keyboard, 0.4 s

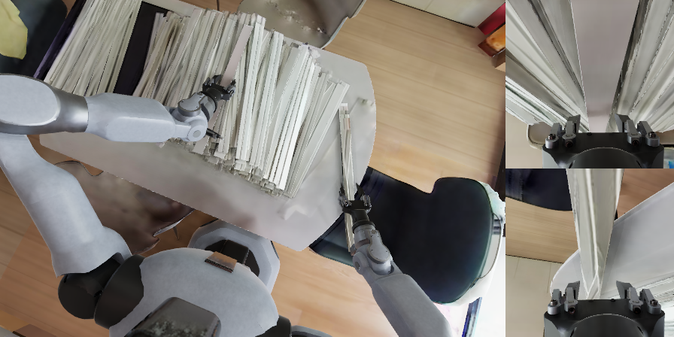R 350 965 130, 1 57 82, -100 0 1, 56. L -88 843 483, 27 58 77, -94 0 33, 53. Camera 1001, 0 98 20, 100 0 0

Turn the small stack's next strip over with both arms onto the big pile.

R> f7 x2 L> r37 w1
